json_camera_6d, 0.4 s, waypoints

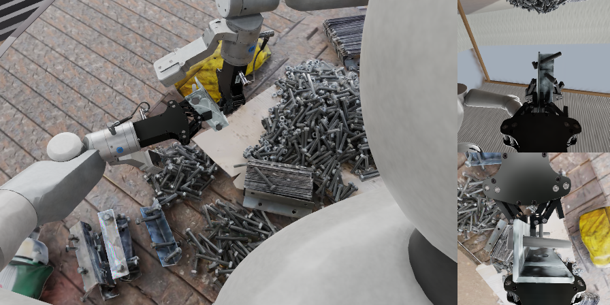R -4 -95 759, -13 52 84, -35 -82 45, 14. L -44 -74 727, 93 -32 18, -36 -82 44, 3. Camera 811, 0 -56 -83
{"right": {"position": [-0.004, -0.095, 0.759], "rotation": [-0.926, 0.235, -0.295, -0.352, -0.818, 0.455], "gripper": 0.014}, "left": {"position": [-0.044, -0.074, 0.727], "rotation": [-0.009, 0.471, 0.882, -0.364, -0.823, 0.436], "gripper": 0.003}}

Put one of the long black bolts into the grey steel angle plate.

{"right": {"position": [-0.005, -0.095, 0.759], "rotation": [-0.927, 0.237, -0.289, -0.351, -0.817, 0.457], "gripper": 0.025}, "left": {"position": [-0.044, -0.074, 0.727], "rotation": [-0.009, 0.471, 0.882, -0.363, -0.823, 0.436], "gripper": 0.000}}
